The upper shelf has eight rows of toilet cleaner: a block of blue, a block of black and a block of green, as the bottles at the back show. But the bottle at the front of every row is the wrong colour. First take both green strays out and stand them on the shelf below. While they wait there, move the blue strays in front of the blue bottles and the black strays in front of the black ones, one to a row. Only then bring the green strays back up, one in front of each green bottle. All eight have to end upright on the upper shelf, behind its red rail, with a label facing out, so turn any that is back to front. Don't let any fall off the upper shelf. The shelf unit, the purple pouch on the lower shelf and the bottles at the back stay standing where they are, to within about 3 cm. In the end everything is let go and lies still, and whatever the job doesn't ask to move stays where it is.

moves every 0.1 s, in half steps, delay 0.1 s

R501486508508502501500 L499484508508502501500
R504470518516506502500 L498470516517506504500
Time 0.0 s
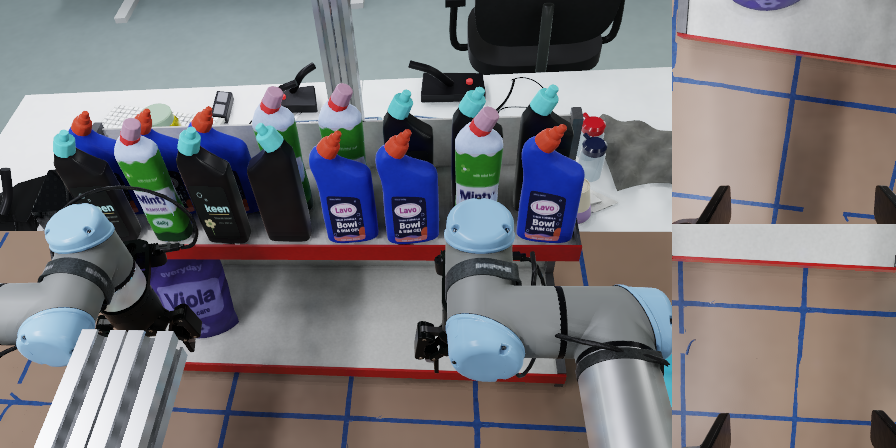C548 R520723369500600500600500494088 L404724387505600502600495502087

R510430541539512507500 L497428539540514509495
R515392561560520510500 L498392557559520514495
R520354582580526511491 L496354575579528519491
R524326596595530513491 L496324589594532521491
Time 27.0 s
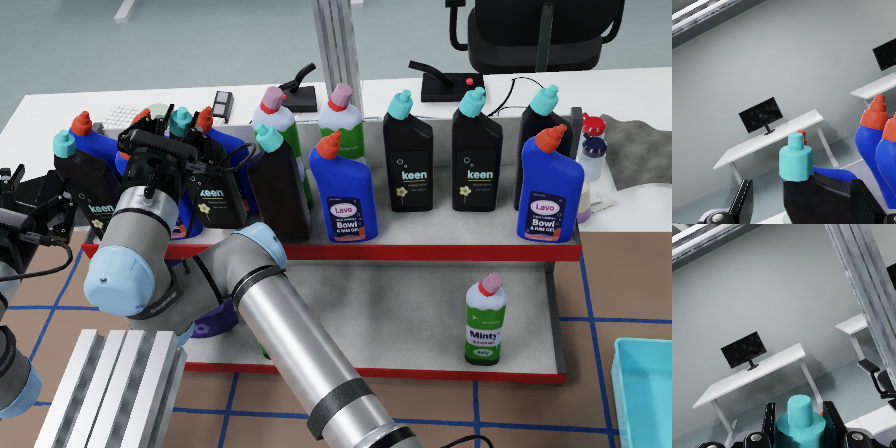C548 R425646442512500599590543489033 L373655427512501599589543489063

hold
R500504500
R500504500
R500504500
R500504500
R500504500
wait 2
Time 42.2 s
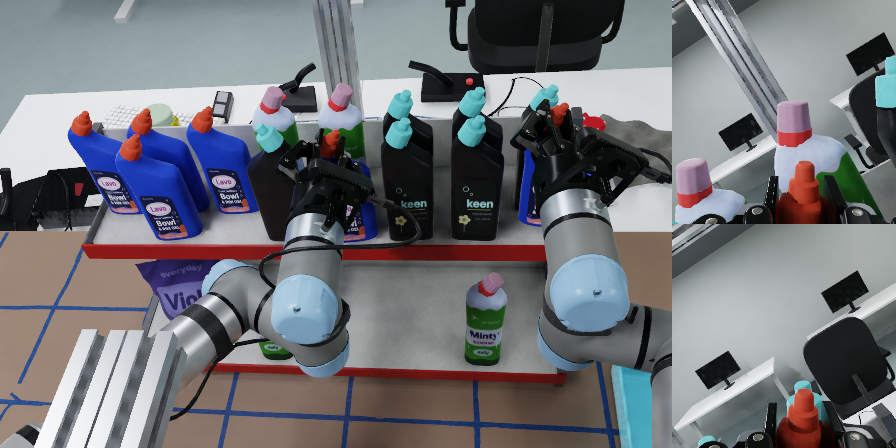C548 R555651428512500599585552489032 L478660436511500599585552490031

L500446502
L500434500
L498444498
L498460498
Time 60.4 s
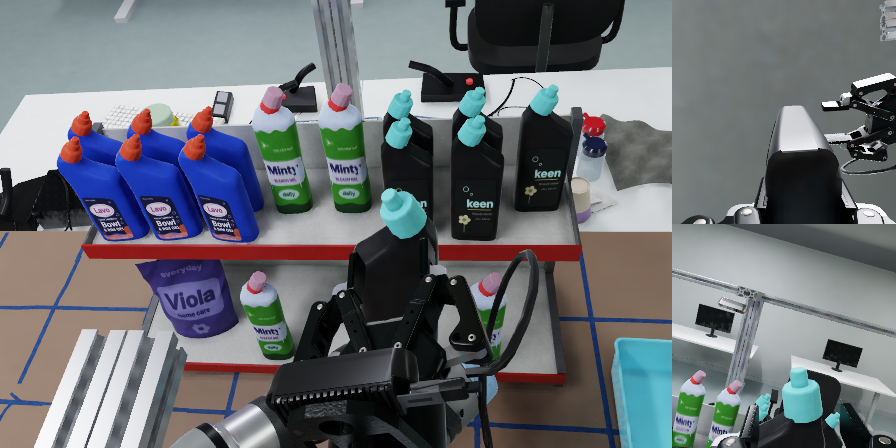C548 R496602332509499600597478491055 L497651342500400500503500400040

R483498480508500602507 L500500502500358500490
R486498486507500592500 L502500502500346500490
R486498490507500582500 L502500500500338500490
R491498493507500564500 L504502499500336500490
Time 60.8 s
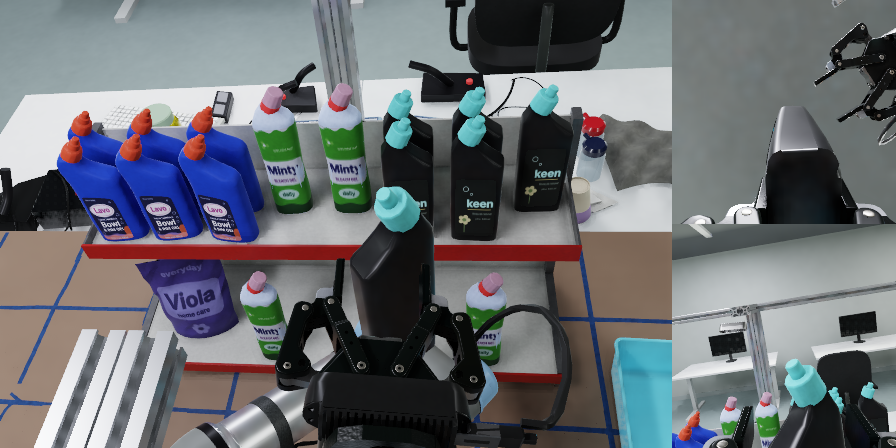C548 R494602330509500600598519491062 L497651343500400500555500417040

R493498495505500548500 L504502499500334500490
R495498497504500530500 L504502501498332500490
R498498498503500518500 L504502501498332500490
R498500498501500510500 L504502501498332500490
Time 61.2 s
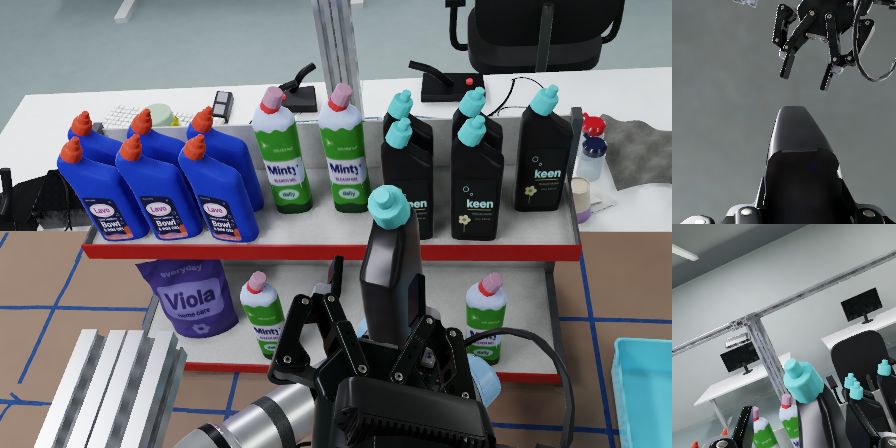C548 R494602329509500600591540492062 L497651343500400500596500471040

L502502500498332500490
L502502500500330500490
L502502500500330500490
L502502500500334500490
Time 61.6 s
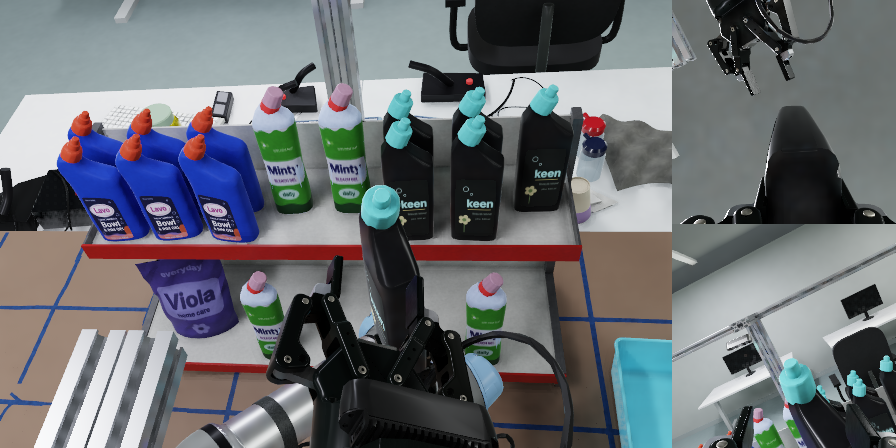C548 R493602329509500600590543492062 L497650344500400500592500540040

L502502500500336500490
L502502500500352500490
L502502502500368500490
L502502502500398500490
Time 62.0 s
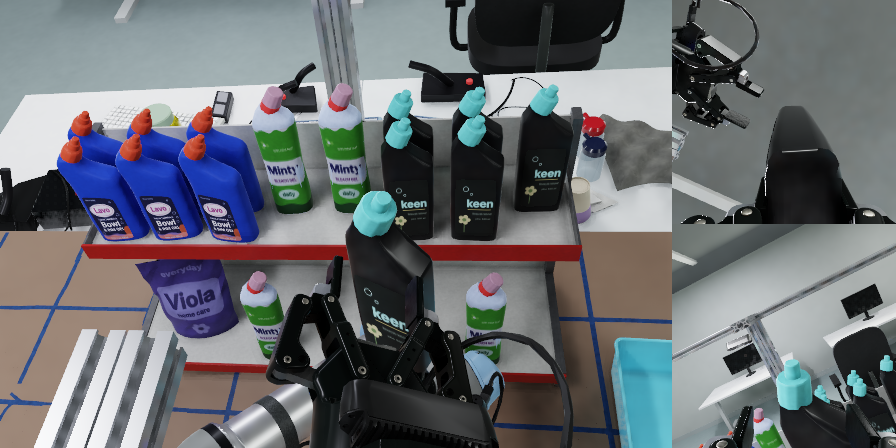C548 R493602329509500600590544492062 L497650344500400500546500589040

L502502502500422500490
L500504502500450500490
L500504502500470500490
L500504502500484500490
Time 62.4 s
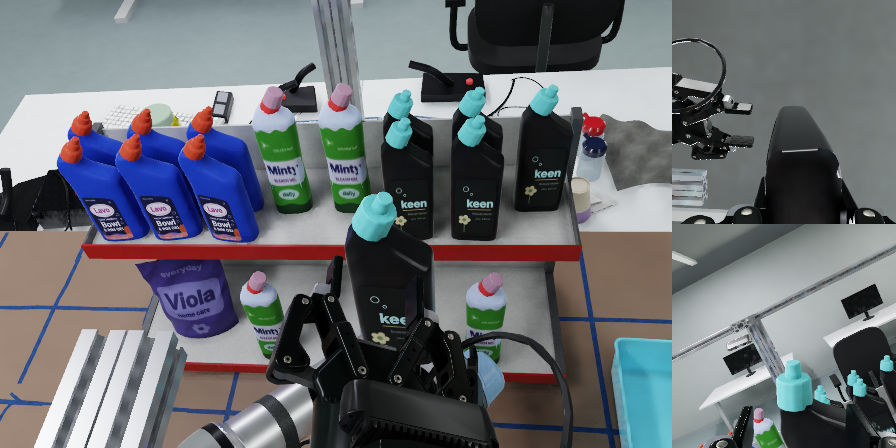C548 R493602329509500600590544492062 L497650344499400500512500599040

L502502502500494500490
R500498514
R500498526
R502498554
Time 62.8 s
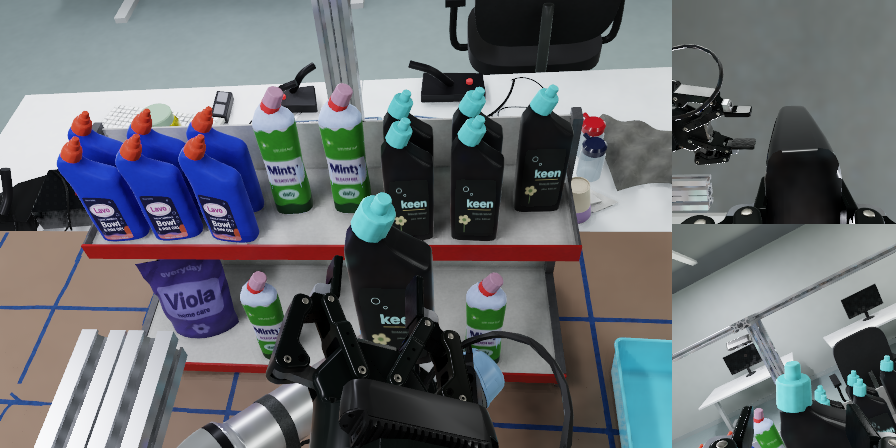C548 R493602329509500600590543492062 L497651344499400499508499600040

R503496576
R505496590500500500495
R505496596500500500495
R506498584500500500493
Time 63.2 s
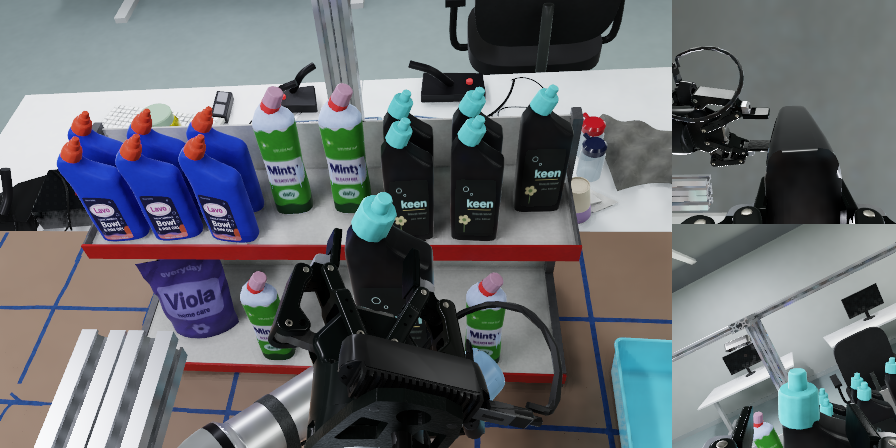C548 R493602337509500600590543492062 L497651344499400500508499600040

R505498568
R504498546500500500460
R504498528500500500460
R502496516500500500460
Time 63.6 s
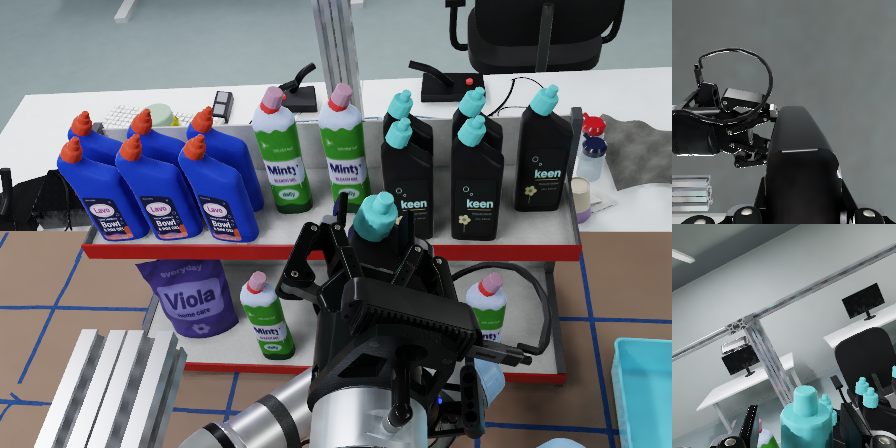C548 R494602346509500600590543492055 L497651344499400500508500600040

R501496508500500500460
R500496502500500500460
R500496500500500500467
R500498500502500500467
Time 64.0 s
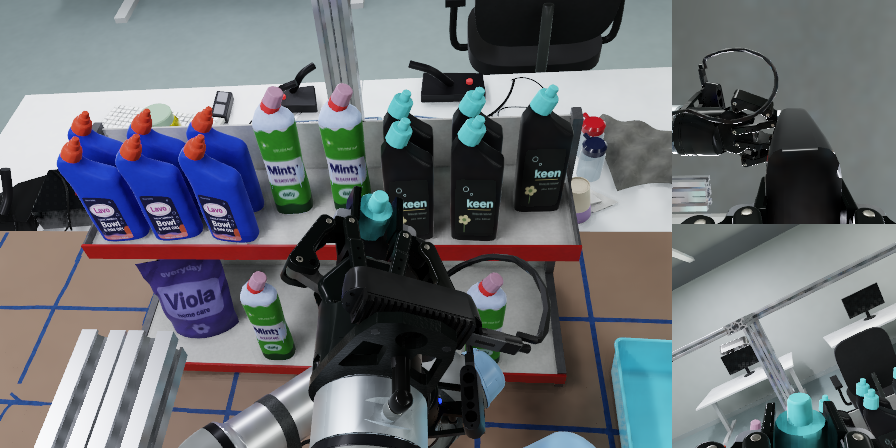C548 R494602347509500600590543492034 L497651345500400500508500600040

R500498500502500500467
R500498500 L498502498500498500530
R502498498 L498502498500498500530
R502498498 L498502498500500500530
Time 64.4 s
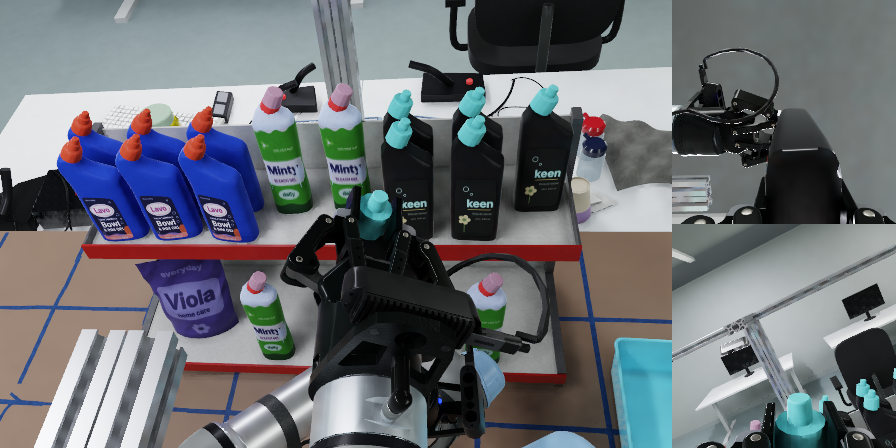C548 R494602347509500600590543492034 L497651345500400500507500600040

R502496498 L500500498500500500530
R502496498 L500518500500500500527
L500534500500500500510
L500568500
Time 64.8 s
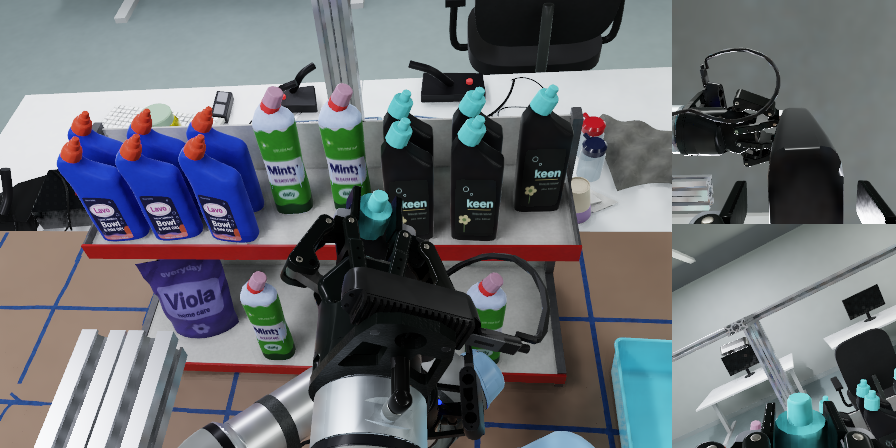C548 R494602347509500600590543492034 L497651344499400499507499600070

L502600502
L503598504
L501590504
L501562504
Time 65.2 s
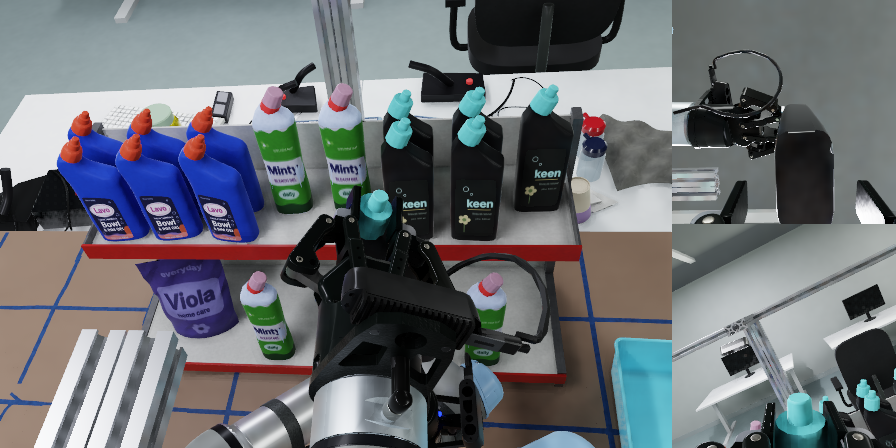C548 R494602347509500600590543492034 L497661344499400499507499600070

L501540504
L501522504
L501512504
L501508504
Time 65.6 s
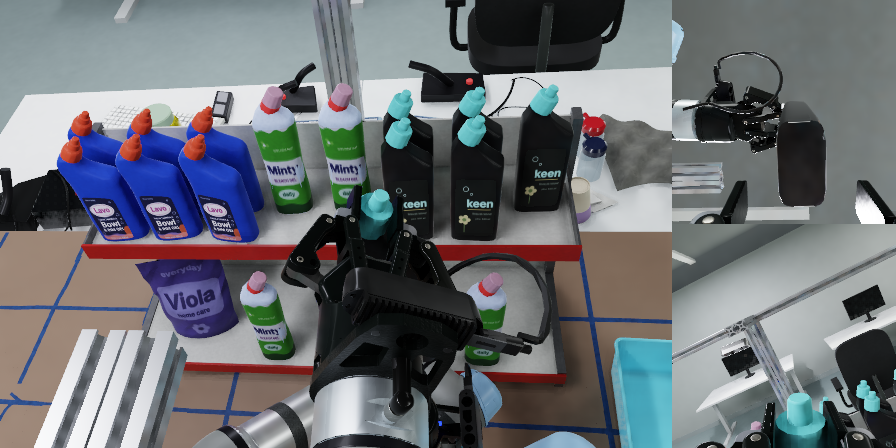C548 R494602347509499600590543492034 L497666344499400499507499600070

L501504504
hold
hold
hold
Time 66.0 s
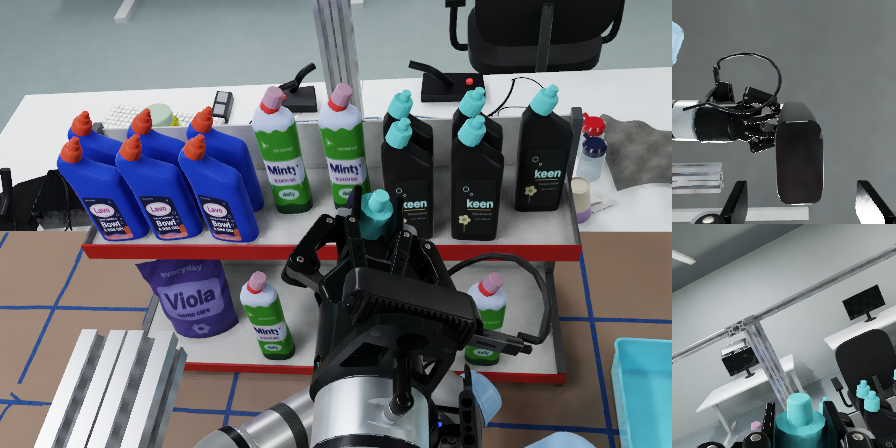C548 R494602347509499600590543492034 L497667344500400499507499600070

hold
R510508513 L484500502498510500500
R521516523 L466500505498518500500
R552538553 L423500513494544501500
R578558578 L381498519492566499500
R606578604 L349496531481586497500
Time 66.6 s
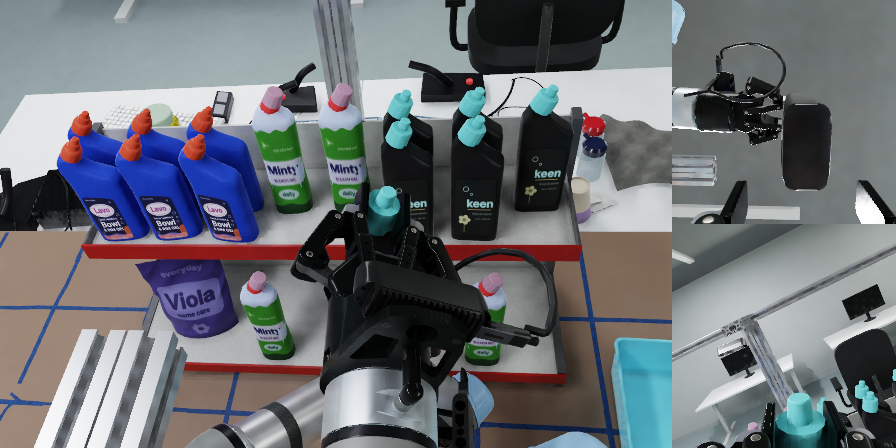C548 R497604350509499600590543492034 L493668345500400501515501599070

R626592624500502500490 L326496543471600494500
R638602636 L324492557454602492500
R647608643 L330488568440602490500
R652610646500504500490 L344500582426592490500
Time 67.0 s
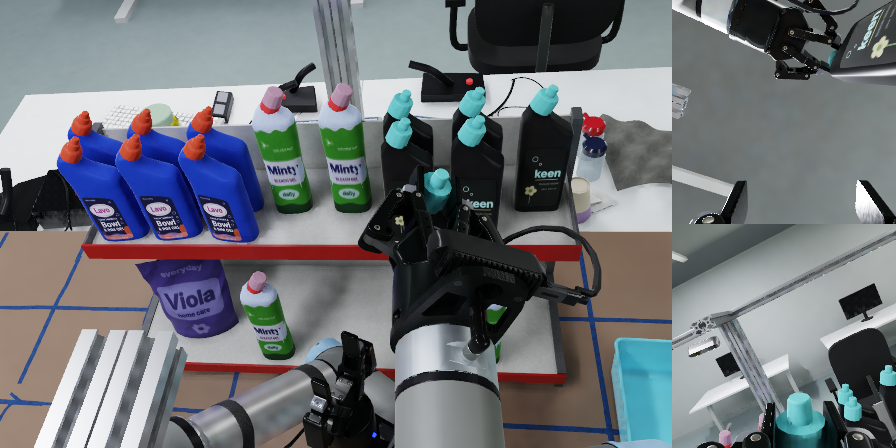C548 R510614364510499600590543492034 L475668351501401512551511585070

R654612650 L358514595414584490500
R654612650 L372548609401568488500
R654614650 L386580621391554487500
R647610653500502500490 L399620631385536486500
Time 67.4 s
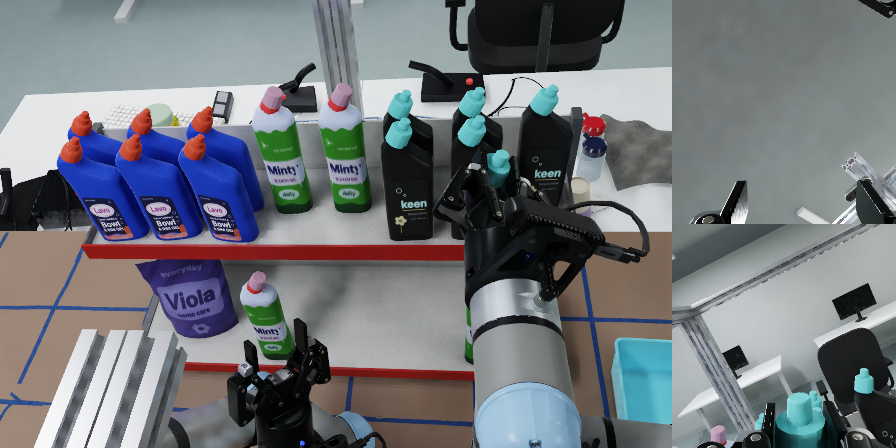C548 R528627382511499599590543490034 L458669362509411544578533553070

R641604654 L410650638381522486500
R617588659 L421676642377512489500
R595572662 L427690644376504491500
R567554662 L431698643378500493494
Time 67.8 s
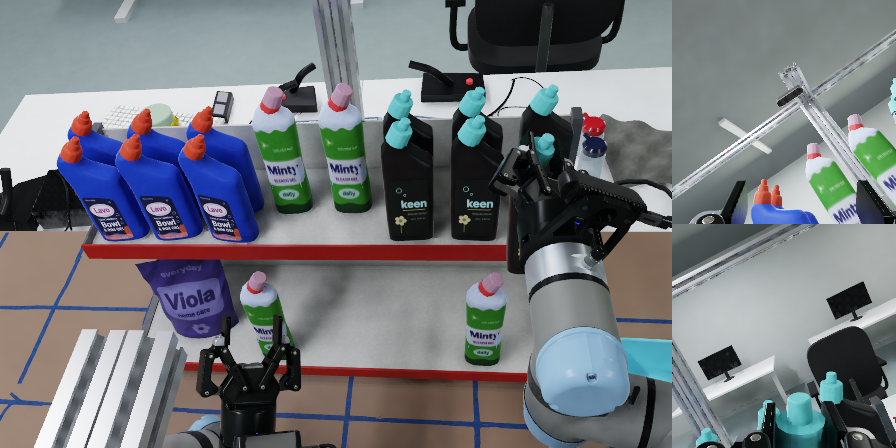C548 R545639401512500599590543490034 L447685379513442580585548521070

R547542663 L435702640378498493494
R530542639 L441684623390496495493
R518548617 L447668610400496496490
R511554579 L457630583423496497500
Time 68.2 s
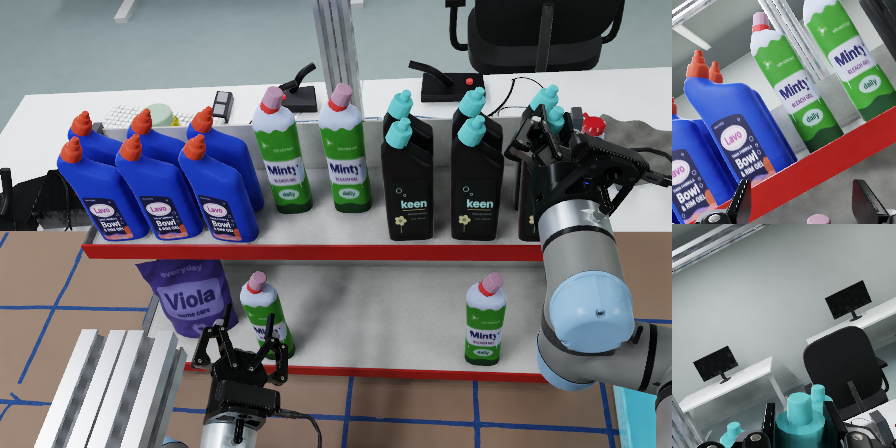C548 R552645420512500599590543490034 L440709396512487598586551496065

R507558548 L468598561441498496500
R504552526 L479562537463498497500
R502544512 L487536520477500497500
R499534506500502500522 L493516509490500497500
